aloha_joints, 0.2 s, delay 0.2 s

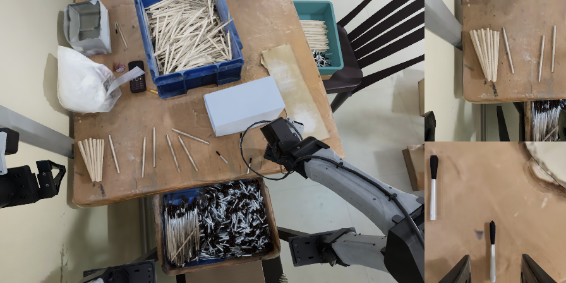R joints 23 94 53 -37 16 49, 307 -230 33, 30 -18 -94, -46 -89 2, 39. L joints 14 78 98 -84 6 12, 276 359 295, 45 -1 -89, 1 -100 1, 98. Camera 150 12 760, 29 -4 -96, -15 -99 0
[0.241, 1.361, 1.708, -1.468, 0.113, 0.207, 1.00, 0.405, 1.636, 0.927, -0.642, 0.283, 0.850, 0.40]

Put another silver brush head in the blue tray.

[0.241, 1.361, 1.708, -1.468, 0.113, 0.207, 1.00, 0.391, 1.668, 0.893, -0.582, 0.261, 0.833, 0.40]
